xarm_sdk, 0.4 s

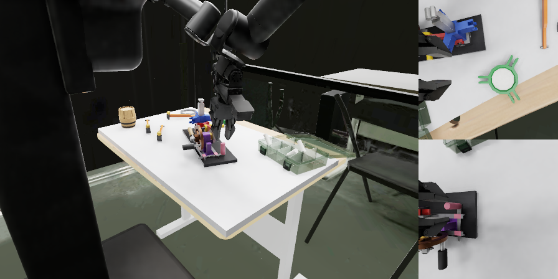R 237 -133 89, 9 22 -97, -93 38 0, 26. L 412 47 153, -3 -8 -100, 86 -50 1, 39. Camera -279 -695 402, 59 71 -40, 77 -64 0
right.set_servo_cartesian([237.5, -133.4, 89.2, 179.9, 13.6, -112.1])
right.set_gripper_position(207)
left.set_servo_cartesian([411.6, 47.2, 153.2, 179.2, 4.9, 59.8])
left.set_gripper_position(310)

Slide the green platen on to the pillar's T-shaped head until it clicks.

right.set_servo_cartesian([238.9, -135.1, 89.2, 180.2, 13.6, -112.3])
right.set_gripper_position(206)
left.set_servo_cartesian([441.3, 64.3, 112.7, 179.9, 1.7, 57.9])
left.set_gripper_position(314)
